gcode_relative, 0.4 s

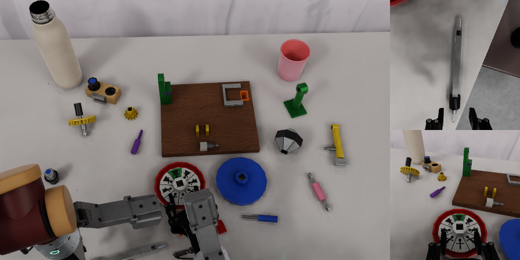R 466 43 38, 89 24 -38, 26 -96 0, 42. L 352 222 48, 0 1 -100, -97 -25 0, 39. Camera 172 42 774, 51 -3 -86, -6 -100 0

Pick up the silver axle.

T1 G91 G1 X0.0 Y0.0 Z0.0 A0.0 B0.0 C0.0 S41.8
T2 G91 G1 X0.8 Y0.0 Z-11.2 A0.0 B0.0 C0.0 S39.9
